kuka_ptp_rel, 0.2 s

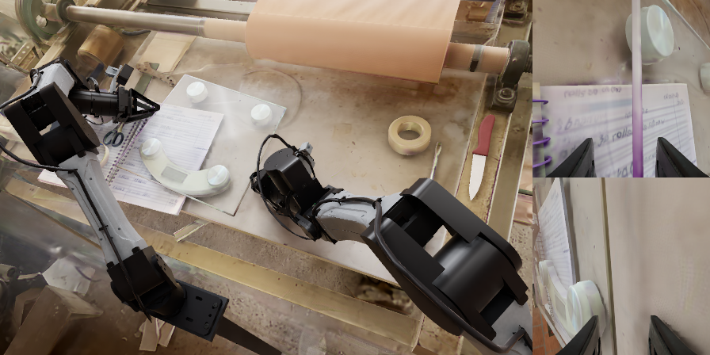R joints 62 140 89 21 -5 80, 287 245 23, 34 80 -49, -7 -50 -86, 31. L joints 50 148 129 -81 50 47, 399 587 58, 51 -59 -62, -7 -75 66, 38. Camera -34 -70 695, 41 38 -83, 36 -90 -23

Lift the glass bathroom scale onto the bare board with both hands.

R: PTP_REL {A1 -0.05, A2 0.52, A3 0.26, A4 0.30, A5 -0.14, A6 -0.30}
R: GRIP(30.8)
L: GRIP(38.1)
